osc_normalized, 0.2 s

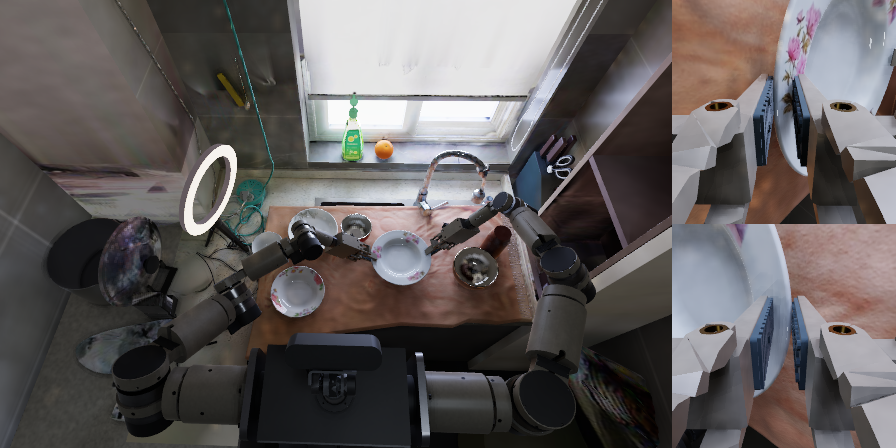R 494 -306 61, -9 48 -87, 15 -86 -49, 10. L 468 -103 55, 6 -70 -71, 7 -71 70, 10. Camera -86 -21 1238, 50 3 -87, 3 -100 -2

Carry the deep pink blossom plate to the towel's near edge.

[0.000, 0.001, 0.006, 0.000, 0.000, 0.000, 1.00, 0.000, 0.000, 0.000, 0.000, 0.000, 0.000, 1.00]
